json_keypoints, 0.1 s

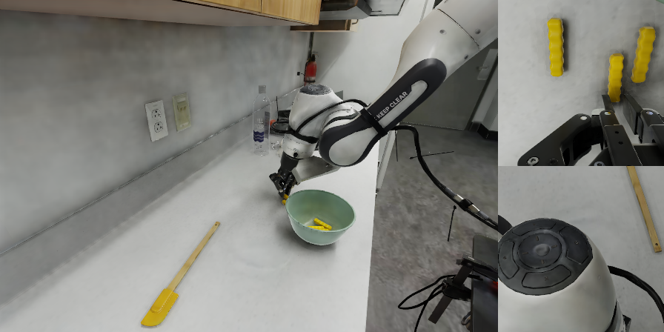R 687 -36 20, 22 -9 -97, 38 92 0, 17. Camera 362 540 456, 56 -68 -47, -77 -64 1
{"arm": {"points": [660.9, -25.3, 136.7, 679.8, -53.2, 20.0, 693.9, -18.8, 20.0]}}

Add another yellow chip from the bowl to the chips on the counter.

{"arm": {"points": [660.4, -25.3, 139.6, 679.0, -53.5, 22.9, 693.4, -18.6, 22.9]}}
